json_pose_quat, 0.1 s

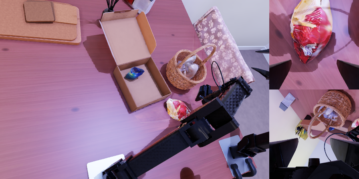R 340 -311 273, 47 73 -49, -83 17 -54, 67. L 208 -99 70, 3 -5 -100, 91 -42 5, 87. Camera 14 501 743, 37 -40 -84, -19 -91 36
{"right": {"position": [0.340, -0.311, 0.273], "rotation": [0.496, -0.637, 0.584, 0.082], "gripper": 0.067}, "left": {"position": [0.208, -0.099, 0.070], "rotation": [0.028, 0.843, 0.537, -0.001], "gripper": 0.087}}

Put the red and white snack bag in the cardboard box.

{"right": {"gripper": 0.066}, "left": {"position": [0.204, -0.097, 0.064], "rotation": [0.007, 0.855, 0.518, -0.003]}}
